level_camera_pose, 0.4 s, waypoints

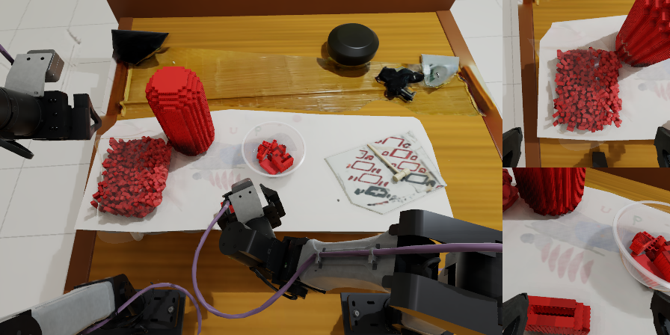R -37 612 230, -28 43 86, 92 -14 37, 84. L -322 392 284, 0 88 47, 100 0 1, 90. Camera 700, -3 89 45, 100 4 0
R491653308472543586592486537084 L420598321500588547600500501090

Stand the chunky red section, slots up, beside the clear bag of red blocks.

R508652319491588548579477557076
